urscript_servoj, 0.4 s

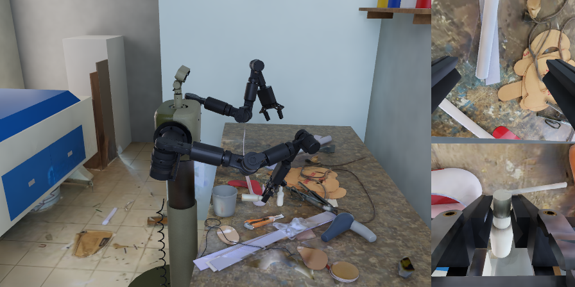R joints -14 90 53 -38 55 126 32, 468 -178 69, -40 10 -91, -4 -100 -9, 18. L joints -166 -109 84 -97 30 147 -41, 553 409 263, 38 0 -92, 76 -57 31, 78. Torso joints 243. Base. Camera 342 -1721 887, -6 94 -34, 100 6 0
servoj([-0.2376, 1.5764, 0.9289, -0.6603, 0.9627, 2.1946, 0.5601]) # right
rq_move(197) # right
servoj([-2.8939, -1.9001, 1.4730, -1.6856, 0.5244, 2.5651, -0.7181]) # left
rq_move(0) # left
set_torso([0.243])
set_base([0.000, 0.000, 0.0000])

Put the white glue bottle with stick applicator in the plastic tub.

servoj([-0.2436, 1.5400, 0.9254, -0.7117, 1.0173, 2.1731, 0.5004]) # right
rq_move(243) # right
set_base([0.000, 0.000, -0.0004])
